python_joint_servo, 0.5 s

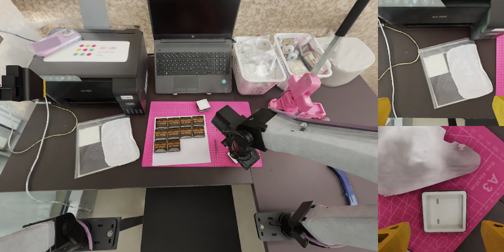R joints 37 92 51 -50 14 91, 225 -189 46, 14 -21 -97, -81 -58 1, 63. L joints 13 78 97 -81 5 11, 285 358 313, 47 2 -88, 2 -100 -1, 94. Camera 56 0 562, 48 -3 -88, -3 -100 2
right.servo_j([0.652, 1.614, 0.897, -0.869, 0.252, 1.597])
right.gripper.move(0.063)
left.servo_j([0.219, 1.362, 1.690, -1.416, 0.087, 0.183])
left.gripper.move(0.094)

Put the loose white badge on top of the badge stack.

right.servo_j([0.642, 1.640, 0.858, -0.799, 0.261, 1.585])
right.gripper.move(0.064)
